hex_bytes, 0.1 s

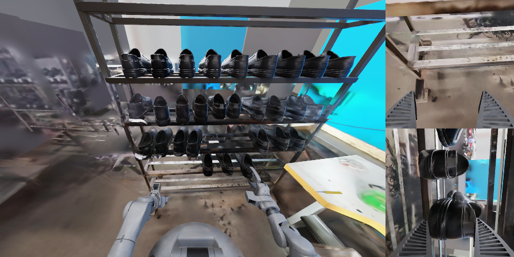R 399 672 471, 5 17 98, 0 -98 17, 84. L -209 840 394, 0 86 52, 100 1 -1, 119. Base. Camera 559, 0 54 84, 100 -1 0

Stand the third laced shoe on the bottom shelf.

7F67F28437E980D7FDA2E800800800800800800030800800800
